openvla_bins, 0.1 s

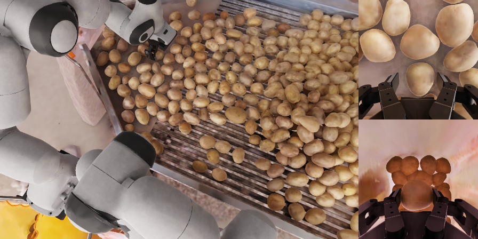R -168 422 1133, 22 48 85, -16 88 -46, 51. L -93 -301 1167, 4 31 95, -55 80 -24, 62. Camera 995, 0 -36 -93

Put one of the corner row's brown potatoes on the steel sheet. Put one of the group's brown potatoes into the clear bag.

128 131 134 128 128 128 33 128 128 128 128 128 128 185
